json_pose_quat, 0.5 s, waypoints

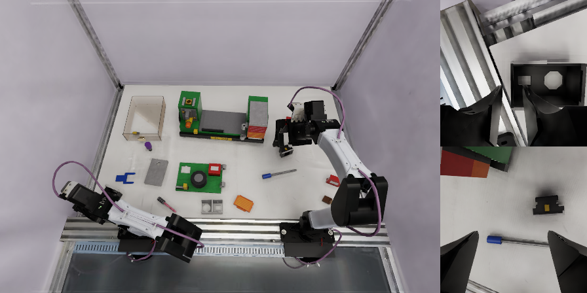R 321 -233 138, 47 33 -82, 25 -94 -24, 89. L 67 482 63, 25 65 -72, 94 -35 1, 26. Camera -173 12 956, 50 1 -87, 2 -100 -1
{"right": {"position": [0.321, -0.233, 0.138], "rotation": [0.150, -0.949, -0.092, -0.260], "gripper": 0.089}, "left": {"position": [0.067, 0.482, 0.063], "rotation": [0.210, -0.761, -0.530, -0.311], "gripper": 0.026}}

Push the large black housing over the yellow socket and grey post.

{"right": {"position": [0.321, -0.233, 0.139], "rotation": [0.150, -0.949, -0.092, -0.261]}, "left": {"position": [0.071, 0.494, 0.053], "rotation": [0.218, -0.757, -0.525, -0.322]}}
